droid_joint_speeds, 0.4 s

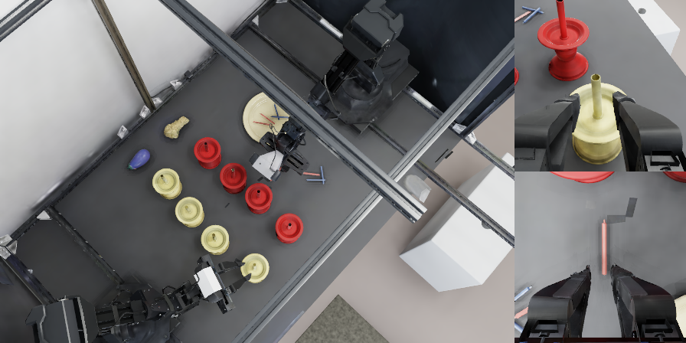R joints -2 3 39 2 35 -8, 8 -122 55, -1 23 -97, 100 7 0, 17. L joints -31 -15 73 -18 -38 10, -130 162 130, -29 -88 -37, -95 31 1, 26. Camera -250 230 1462, 20 -20 -96, -72 -69 0

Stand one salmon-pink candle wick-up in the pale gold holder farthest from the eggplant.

[0.00, 0.17, -0.04, 0.01, -0.14, -0.03, 0.74, 0.03, 0.29, -0.06, 0.12, -0.22, -0.13, 0.59]
